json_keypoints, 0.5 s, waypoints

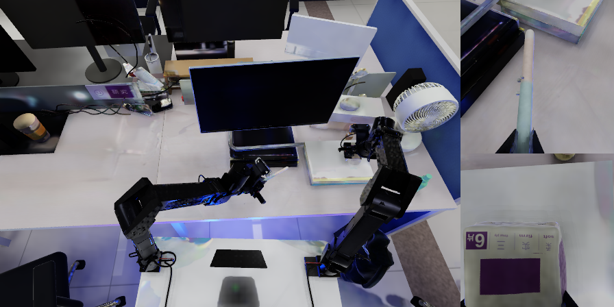R 405 -450 100, 35 1 -93, -1 -100 -2, 46. L 273 -86 111, 44 -70 -56, -84 -54 1, 10. Camera -129 20 957, 52 2 -85, 3 -100 -1
{"right": {"points": [362.6, -451.1, 212.7, 405.5, -416.8, 101.0, 405.0, -482.6, 100.0]}, "left": {"points": [220.6, -1.8, 179.0, 260.7, -93.9, 111.6, 285.8, -77.9, 111.4]}}

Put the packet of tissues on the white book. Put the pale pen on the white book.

{"right": {"points": [374.6, -470.1, 198.3, 419.2, -444.7, 86.2, 414.8, -500.8, 85.8]}, "left": {"points": [226.9, -53.2, 179.2, 274.4, -141.7, 112.8, 291.0, -130.5, 112.9]}}
